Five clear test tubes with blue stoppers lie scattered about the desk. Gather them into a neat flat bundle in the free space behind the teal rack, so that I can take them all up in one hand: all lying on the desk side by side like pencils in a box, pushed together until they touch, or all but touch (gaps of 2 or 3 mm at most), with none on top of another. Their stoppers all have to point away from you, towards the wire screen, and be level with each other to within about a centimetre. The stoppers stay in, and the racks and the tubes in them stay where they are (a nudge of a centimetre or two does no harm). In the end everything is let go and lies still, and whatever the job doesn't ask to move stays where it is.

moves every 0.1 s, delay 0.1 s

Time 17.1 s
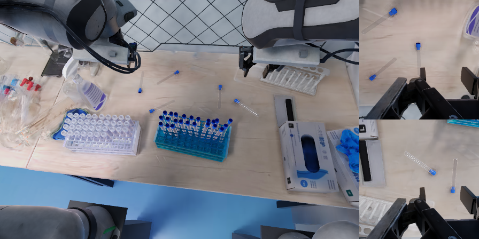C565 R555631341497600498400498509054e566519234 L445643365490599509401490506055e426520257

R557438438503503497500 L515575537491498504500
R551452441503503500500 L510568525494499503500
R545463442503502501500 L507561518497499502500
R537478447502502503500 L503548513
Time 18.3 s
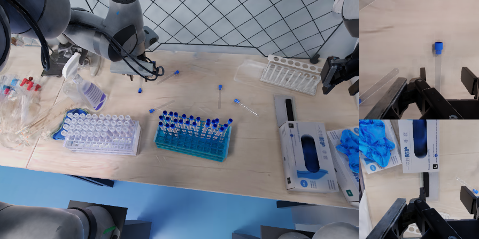C565 R588613314503600497401503511054e548522204 L449674373489599500401489505055e428534287

R490495491503501503500 L498502506
R490495491503501503500 L499502506
R490495491503501503500 L499502506
R490495491503501503500 L499502506
R490495491503501503500 L499502506
R491495492503501503500 L500503505
R493495494502500502500 L500503503
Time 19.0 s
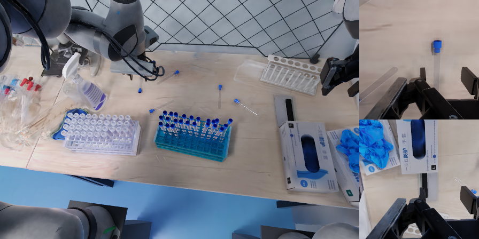C565 R586613312501600499401501511054e547522202 L449674374487599501401487505055e428534287

R497496496 L500503502
R498498499 L499502501
L499501501
hold
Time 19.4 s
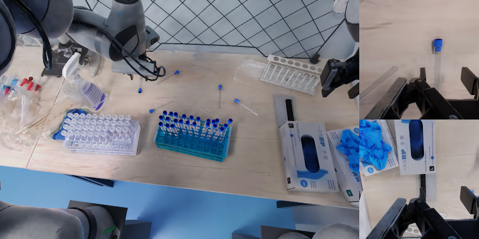C565 R586612311501600499401501511054e546523199 L449674375487599501401487505055e429534288

hold
hold
hold
hold
hold
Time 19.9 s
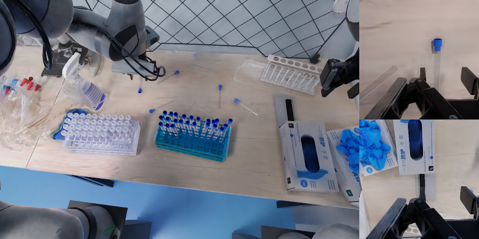C565 R585612311500600500401500511054e546523199 L449674375487599501401487505055e429534288

hold
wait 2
L500503500500500500484
L500506500500500500484
L500508500500501499485
